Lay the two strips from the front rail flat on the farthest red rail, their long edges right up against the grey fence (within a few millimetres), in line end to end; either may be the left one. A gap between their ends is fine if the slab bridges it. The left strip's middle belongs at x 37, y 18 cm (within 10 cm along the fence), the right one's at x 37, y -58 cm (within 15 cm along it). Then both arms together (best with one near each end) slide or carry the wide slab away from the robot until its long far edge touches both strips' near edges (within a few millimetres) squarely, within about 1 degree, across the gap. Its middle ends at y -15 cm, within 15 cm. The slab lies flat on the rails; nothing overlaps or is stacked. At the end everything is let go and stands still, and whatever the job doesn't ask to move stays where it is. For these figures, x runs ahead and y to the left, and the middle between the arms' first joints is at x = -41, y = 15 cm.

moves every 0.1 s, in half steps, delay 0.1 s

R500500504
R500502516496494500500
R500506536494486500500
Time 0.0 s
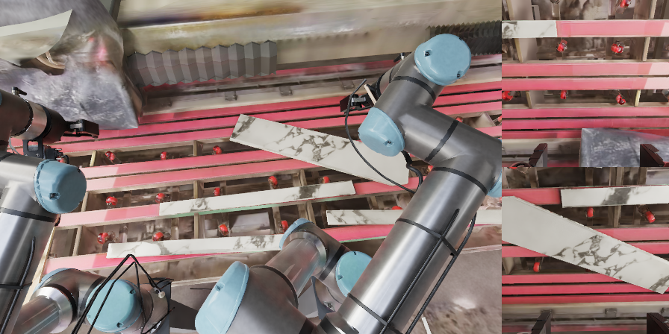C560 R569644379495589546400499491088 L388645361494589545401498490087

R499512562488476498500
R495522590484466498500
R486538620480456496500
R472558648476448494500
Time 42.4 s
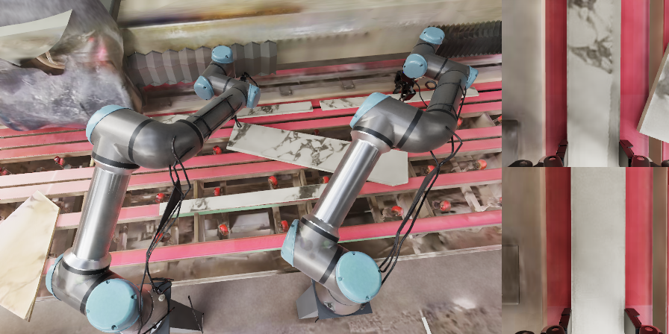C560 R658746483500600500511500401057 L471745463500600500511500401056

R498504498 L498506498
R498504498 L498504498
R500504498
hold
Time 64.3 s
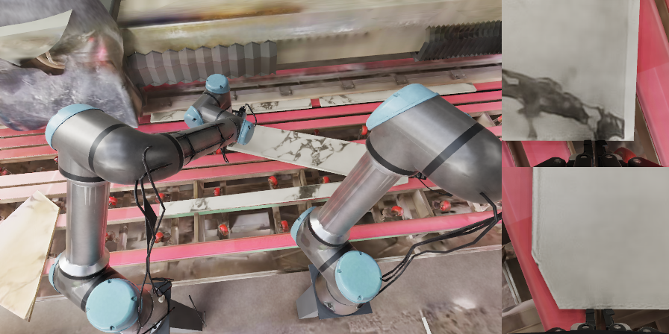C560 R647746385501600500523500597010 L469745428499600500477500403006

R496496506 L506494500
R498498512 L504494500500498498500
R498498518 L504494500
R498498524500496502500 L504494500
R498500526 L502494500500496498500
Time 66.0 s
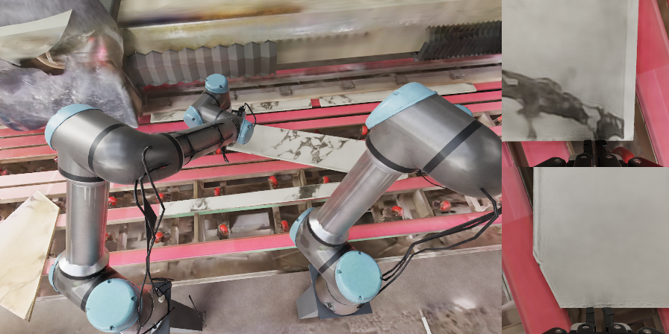C560 R648745390501600500521500598010 L468745427499600499479499402006

R504502498 L496498502
L496498502
L496498502
R502504498 L494498502
R504504500500498502500 L492498502502498498500
R504504500 L494500502
R502504500 L496500502
R502506500
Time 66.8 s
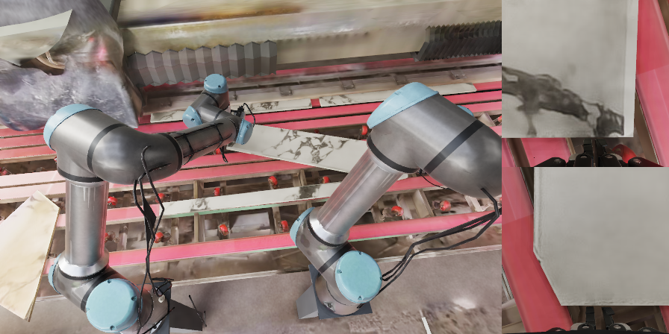C560 R649746390500600500520500598010 L467745428499600500480500402006

R500506500
R500506500
R500504502
R498502502 L502500498
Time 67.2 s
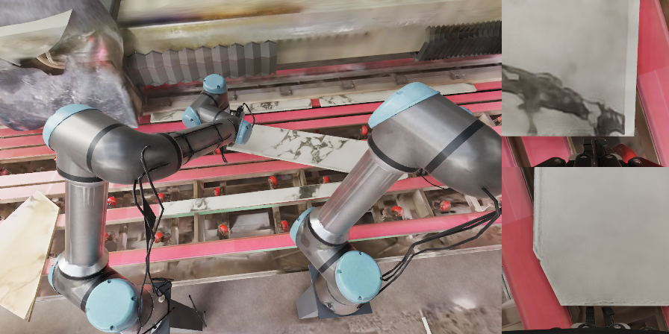C560 R649746390500600500520500598010 L467746428500600500480500402006

R496500502 L504500498
R494500502 L506500498
R492500502 L508500498
R492500502 L508500498
R494500502 L506500500
R496498500
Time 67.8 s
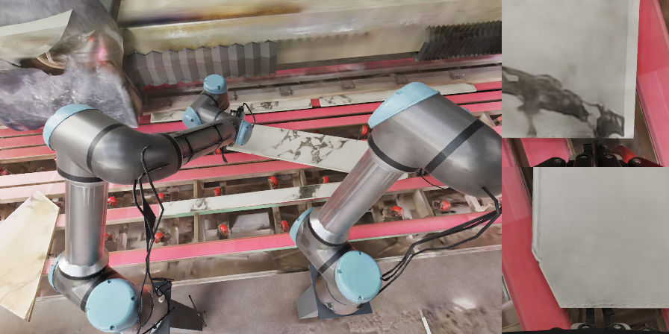C560 R649747390500600500520500598010 L467746428500600500480500402006

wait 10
R500500500 L500500498
R498498502 L502502498
hold
R498496502 L504502498
R496496502 L506500498
R496496502 L506500498
R496498502 L506500498
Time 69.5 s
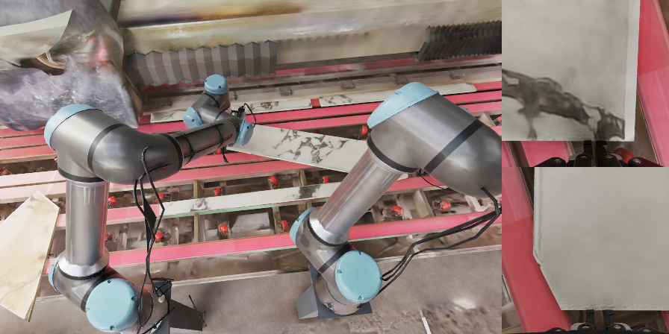C560 R648746390500600500520500598010 L468746427500600500480500402006

R496498502 L506500498
R496498502 L506500498
R496498502 L506500498
R496498502 L506500498
R496500502 L506500498
R496500502 L506500498
R496500502 L506500498
R496498502 L506498498
R496498502 L506496498
R496498506 L506496498
R496498508 L506496498
R496498516 L506496498
R498498522 L504496498
R498500528500496502500 L504496498500498498500
R498502530 L504496498
R498502532500494502500 L504496498500496498500
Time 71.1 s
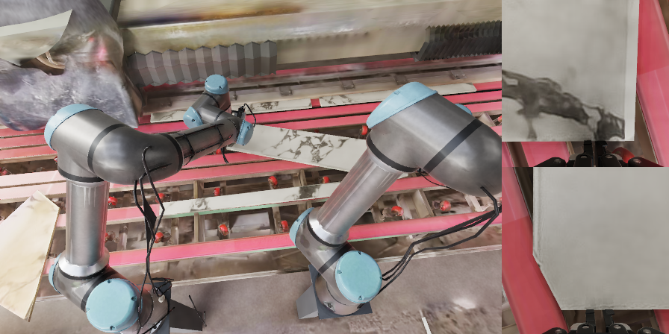C560 R648746392500600500520500598010 L468746427499600500480500402006

R498502534500494502500 L504496498
R498500536500494500500 L504496500500494498500
R496500536500494500500 L504496500500494498500
R500500500500500500500 L500500500500500500500
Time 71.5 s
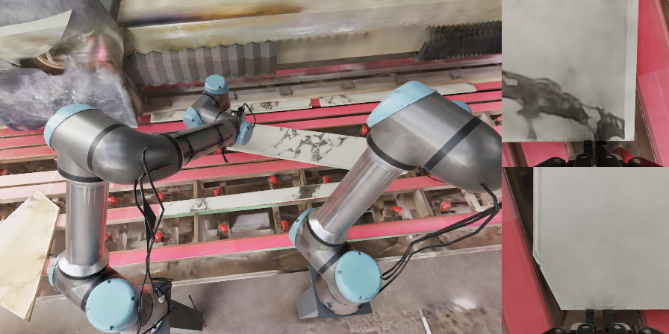C560 R649746395500600500518500598010 L468746427499600500482500402006

R500500500
R500502494 L498500500
R502502494 L496500500
R504502496
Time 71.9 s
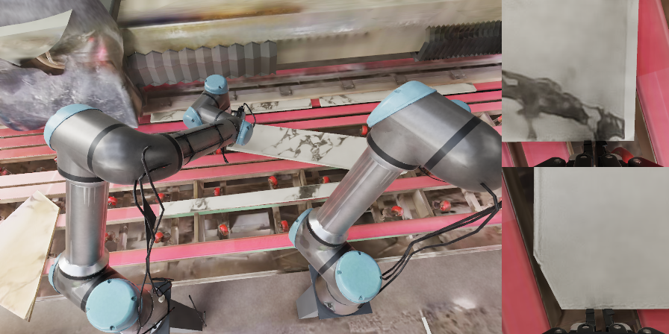C560 R649746396500600499518501598010 L468746427499600500482500402006

R504502496
hold
hold
hold
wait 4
